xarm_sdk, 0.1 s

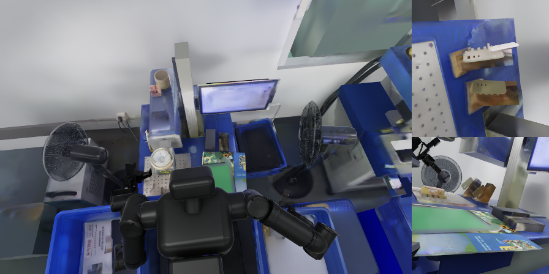R 128 -330 78, 65 74 -16, 8 -28 -96, 81. L 361 319 104, 79 -24 -57, -28 -96 2, 107. Camera -145 -48 1384, 46 -3 -89, -10 -100 -2
right.set_servo_cartesian([128.2, -329.9, 77.6, -99.5, -14.2, -39.2])
right.set_gripper_position(650)
left.set_servo_cartesian([360.7, 318.9, 104.4, 178.5, -55.1, -14.9])
left.set_gripper_position(850)

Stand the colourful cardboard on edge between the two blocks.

right.set_servo_cartesian([111.5, -336.8, 59.9, -97.0, -9.9, -38.1])
right.set_gripper_position(651)
